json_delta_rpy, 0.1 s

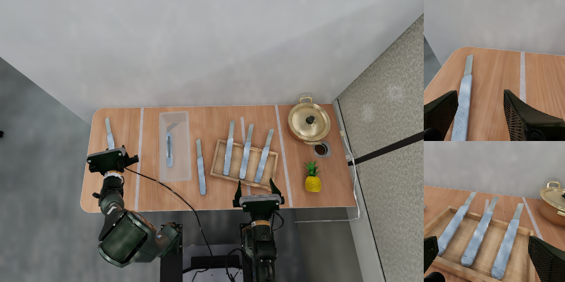R 178 -156 122, 93 0 -37, 4 -99 12, 100. L 311 358 101, 84 23 -49, 23 -97 -5, 51. Camera 62 -3 931, 32 0 -95, -1 -100 0

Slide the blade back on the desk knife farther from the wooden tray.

{"left": {"position": {"x": 2.0, "y": 5.0, "z": -2.6}, "rotation": {"roll": -0.5, "pitch": 0.3, "yaw": 0.1}}}
